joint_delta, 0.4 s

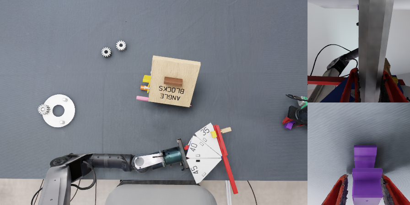R joints 13 109 -97 7 -77 36, 289 -537 23, -31 15 -94, -43 -90 0, 35. L joints 22 161 -67 141 16 105, 208 -165 103, 24 -97 0, 97 24 0, 24. Camera 279 0 995, 11 1 -99, -2 -100 -1

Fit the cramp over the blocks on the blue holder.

R499500500496501505465 L500500500500500500476
